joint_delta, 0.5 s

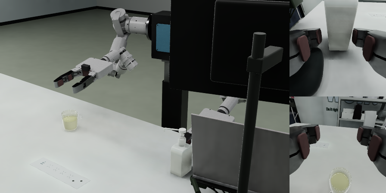R joints 151 -103 -122 -64 149 -59 -136, 897 -180 239, 98 -9 -16, -10 -100 0, 101. L joints -120 -79 99 -83 -21 44 4, 944 460 48, 91 -19 -38, -21 -98 -1, 89. Torso joints 121. Base. Camera 2239 957 867, -82 -44 -37, -47 88 0

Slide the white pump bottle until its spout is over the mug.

L469489510567497465511466 B500500497
